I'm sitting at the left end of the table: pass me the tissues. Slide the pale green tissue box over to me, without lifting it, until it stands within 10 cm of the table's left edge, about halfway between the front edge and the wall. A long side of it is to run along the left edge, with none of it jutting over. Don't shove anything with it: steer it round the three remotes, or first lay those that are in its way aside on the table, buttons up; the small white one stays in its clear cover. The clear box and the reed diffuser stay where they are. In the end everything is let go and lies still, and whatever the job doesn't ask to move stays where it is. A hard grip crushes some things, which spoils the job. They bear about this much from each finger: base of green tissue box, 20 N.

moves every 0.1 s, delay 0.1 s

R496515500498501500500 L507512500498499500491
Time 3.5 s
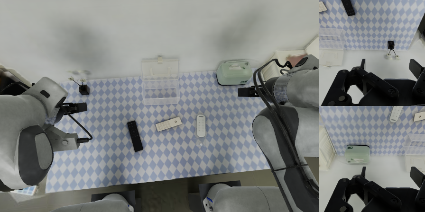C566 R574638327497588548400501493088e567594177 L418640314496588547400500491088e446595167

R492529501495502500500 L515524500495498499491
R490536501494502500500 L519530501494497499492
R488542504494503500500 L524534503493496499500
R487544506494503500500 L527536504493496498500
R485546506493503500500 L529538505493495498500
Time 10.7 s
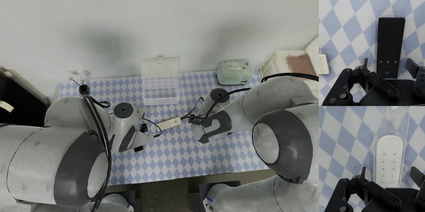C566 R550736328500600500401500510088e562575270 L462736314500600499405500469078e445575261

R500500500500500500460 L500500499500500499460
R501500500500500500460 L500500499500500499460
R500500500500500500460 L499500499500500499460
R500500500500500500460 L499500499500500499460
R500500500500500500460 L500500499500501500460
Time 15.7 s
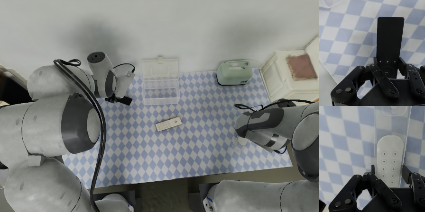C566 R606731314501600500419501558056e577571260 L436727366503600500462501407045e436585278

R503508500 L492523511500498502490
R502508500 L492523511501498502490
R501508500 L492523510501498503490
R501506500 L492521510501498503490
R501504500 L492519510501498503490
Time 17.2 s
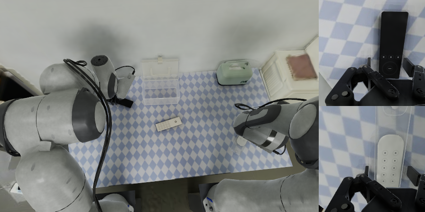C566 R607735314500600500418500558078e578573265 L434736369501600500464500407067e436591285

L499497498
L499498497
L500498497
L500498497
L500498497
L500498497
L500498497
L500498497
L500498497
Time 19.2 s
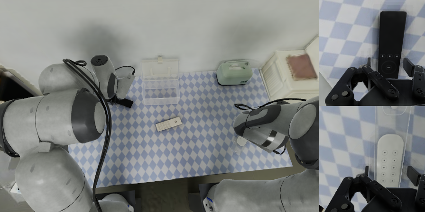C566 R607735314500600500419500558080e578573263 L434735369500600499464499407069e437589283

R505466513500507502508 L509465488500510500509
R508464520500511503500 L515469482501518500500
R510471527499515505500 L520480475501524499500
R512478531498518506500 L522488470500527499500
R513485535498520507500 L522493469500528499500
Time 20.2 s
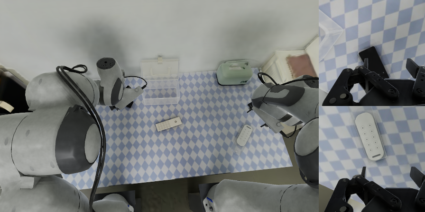C566 R614715331489599499447495585088e577571258 L446723352500600496422498437078e439578268

R516499542497522508500 L522492478503528499500
R516500543497522508500 L523493479503528499500
R515500543497521508500 L524494481504528499500
R514501543497521508500 L526494482504529499500
R514502542497521508500 L528495484503529498500
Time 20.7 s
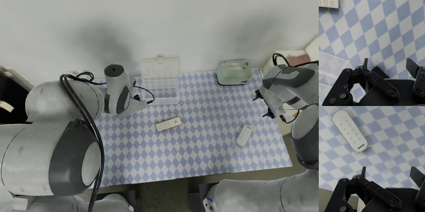C566 R619711342482598500469495595088e579573264 L454721343499600496407498463078e441575262

R513502542497522509500 L530496485503528498500
R513503542497522509500 L532497488503528498500
R512504542498522509500 L534497490503528498500
R511505542498522509500 L533498492503528498500
R509506542498521509500 L532498495503528498500
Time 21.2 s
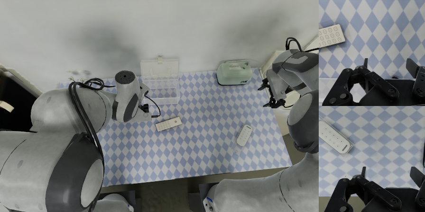C566 R623707356474597503498496600088e582577272 L465721335499600496400499500078e444573258

R508506542499521509500 L531499497503528498500
R507507543500521508500 L531500498503528498500
R506507546502521508500 L532500499503528498500
R505508548504521507500 L533501499503528498500
R504509551507521507500 L534502500503529498500
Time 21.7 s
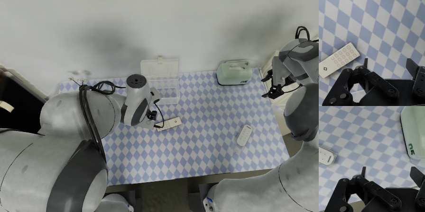C566 R625704367470595509521497598088e584581277 L474721332498600497405499530078e446573256

R502510552509521506500 L535503501503529497500
R501512553510520504500 L537504502502529497500
R500514552510520504500 L538505503502528497500
R498515550510520504500 L540507504501528497500
R497516548509520503500 L543508506501528497500
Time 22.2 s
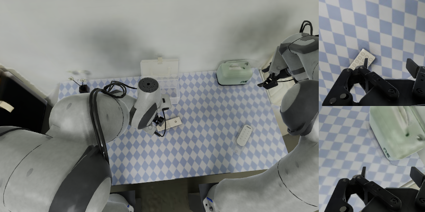C566 R625703382469591526544489589088e585583281 L483720329497600499420499560078e448573256

R499516535507514502500 L546509508501528497500
R500516524504509502500 L547509510500528496500
R502515516503505502500 L538509510500521496500
R503513512502504501500 L535509510499519496500
R503513511502504501500 L532508510499517496500
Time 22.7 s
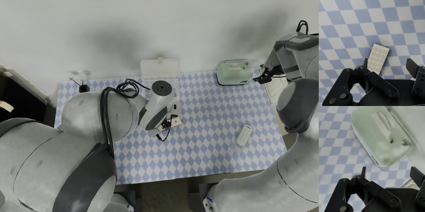C566 R624704390471589535554486583088e585585284 L495722328497600500443498582078e450575259

R503513511502503501500 L532507510500516497500
R502512509 L530507509500514497500
R502510507 L528506508499512497500
R502505504 L526506507499511497500
R502500501 L525506508499511497500
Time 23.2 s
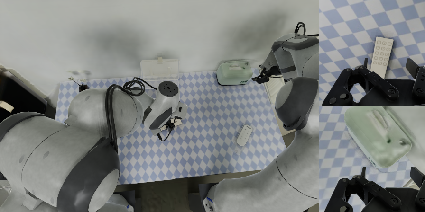C566 R625708393472589536558485580088e586587286 L500723329497600501457498590078e451576262

R501497500 L524506507499510497500
R500496499 L524505507499510497500
R498497498 L523505507499509498500
R497498497 L520504507499507498500
R497498497 L517504506499504498500
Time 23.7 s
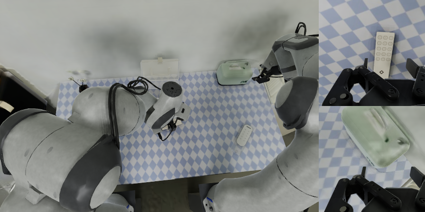C566 R626708393472588537557484581088e586588287 L504723329498600501465498594078e452577264

R498498497 L515504506499503498500
R498498497 L513504506499503498500
R498498497 L513504506499503498500
R498498497 L513504506498502498500
R498498497 L512504505498502498500
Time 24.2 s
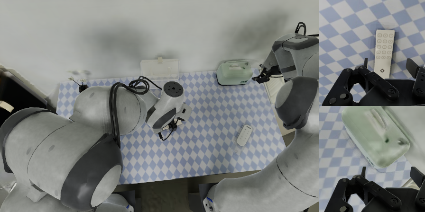C566 R626707393472588537557484581088e586587286 L505724330498600501467498594078e452577265

R498499497 L509503503
R498499497 L505502501
R498500497 L502500500
hold
L499498499
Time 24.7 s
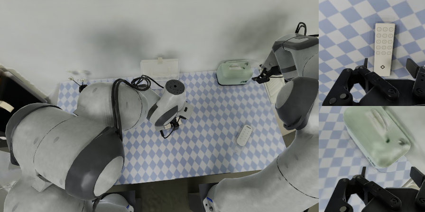C566 R625707392472588537557484581088e586587286 L508725331500600500468500595078e452579268

L499498498
L499498498
L499498498
L498498499
L498498499
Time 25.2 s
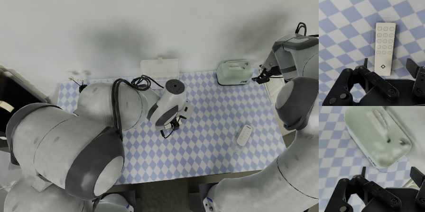C566 R625707392471588537557485581088e586587286 L508725331500600499468501595078e452579268

L498498499
L498498499
L498498499
L498498499
L498499499
L498499499
L498500498
L499501498
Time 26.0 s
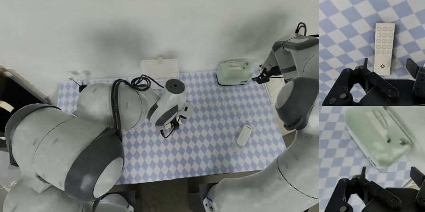C566 R625707392471588537557485581088e586587286 L508724331500600499468501595078e452579267

hold
hold
hold
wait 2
R501513501 L500508500
R502526501501499499500 L499516499
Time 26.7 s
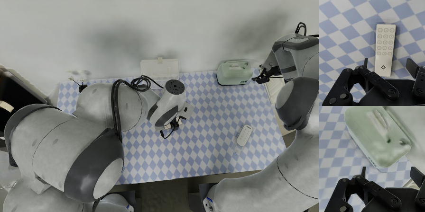C566 R625707392471588537557485581088e586588287 L507725330499600499468501595078e452579267

R503539501 L498523499501501499500
R505548502501499498500 L498527500
R507541502 L500525502
R508537504 L502523502
R509532505501500498500 L503519503
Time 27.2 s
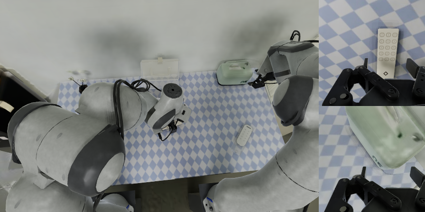C566 R624718391470588537555484582088e587591290 L506729329500600499469501595078e452580269

R509526507 L504517504
R509525507 L504516504
R509523508 L504515505
R509521508 L503514505
R509516507 L503513505
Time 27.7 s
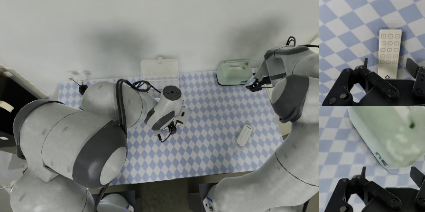C566 R624726391470588537554484583088e589595293 L505732328500600499469501595078e453581271

R508515507 L504512505
R508515507 L504512505
R508515507 L504512505
R508517506 L504512506
R508516506 L504512506
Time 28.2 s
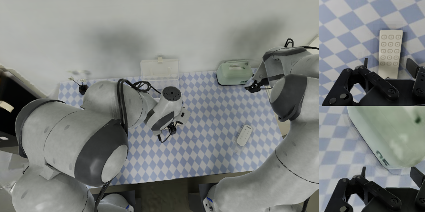C566 R624729391470588537554484583088e590597295 L505733328500600499469501595078e453582272

R508513506 L504511506
R508510506 L505510506
R508508506 L505510506
R508507506 L505509506
R507507505 L504508505
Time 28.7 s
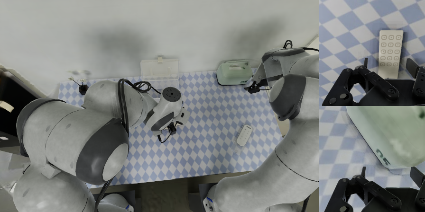C566 R625731392471588537554483582088e591598296 L505735328500600500469500595078e453583273

R504505503 L504506505
R502503502 L503504504
L501501503
hold
hold
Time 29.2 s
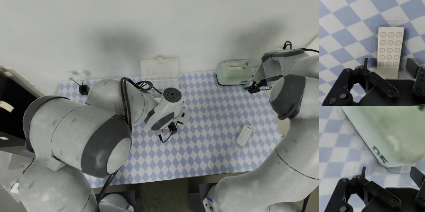C566 R626733393472588538555483582088e592600296 L507737330500600500468500595078e454584275

L499498499
L499498499
L499498499
L499498499
L499498499
L499498499
L499498499
L499498499
L499498499
L499498499
L499498499
L499499498
L499499498
L499500497
L499500497
L499500497500501500460
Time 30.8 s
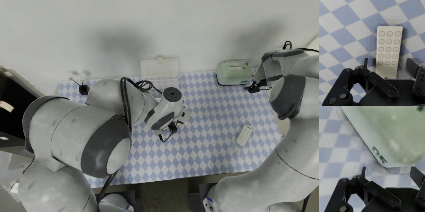C566 R626733393472588538555483582088e592600296 L507736330500600500468500595078e454584275

L499500498500501500460
L499500499500501500460
L500500500500501500460
L500500501500501500460
L500500501500501500460
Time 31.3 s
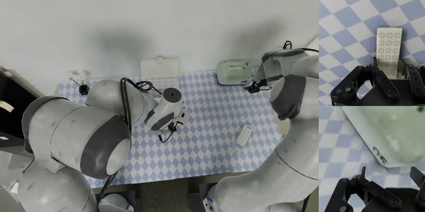C566 R626732393472588538555483582088e592599296 L506736329500600500469500595044e454584275

L500500501500501500460
L500500501500500500460
L500500501500500500460
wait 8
L501482497
L502464494
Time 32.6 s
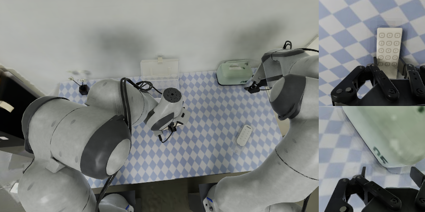C566 R626732393472588538555483582088e592599296 L506736329500600500469500595044e454583274

L504463478500501500490
L503469464500503501490
L500480453500503501490
L500490447499503501490
L500495446499503500490
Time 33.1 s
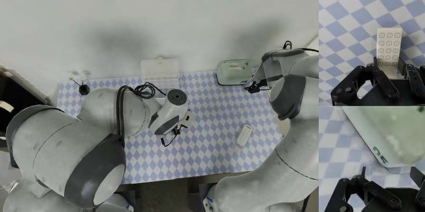C566 R626732393472588538555483582088e592599296 L510727319500600501474499596044e454577264

L502496449500503500490
L505497450500503499490
L506496451501503499490
L508496452501503498490
L508496452502503498490
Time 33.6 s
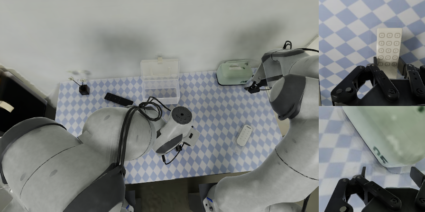C566 R626732393472588538555483582088e592599296 L512727302499600499478501598044e455574255

L507496452502503498490
L507496454502503499490
L506500458502503499490
L506504465502502499490
L505507472502501498490
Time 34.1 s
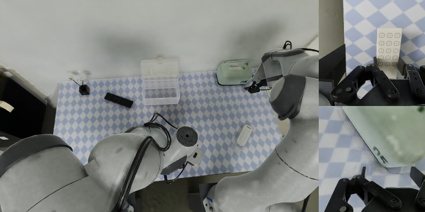C566 R626732393472588538555483582088e592599296 L514727285498600499485501599044e457571245

L505507479
L505510487
L506512492
L506514495
L507516495499497498490
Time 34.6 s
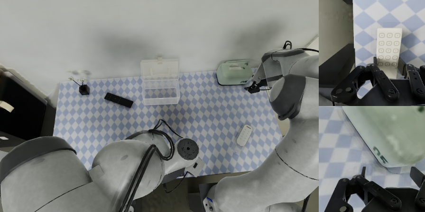C566 R626732393472588538555483582088e592599296 L514730279498600502487498599044e458571245

L507515495498497497490
L509514495498497497490
L510513497498498497490
L511513498499498498490
L511510498499497498490
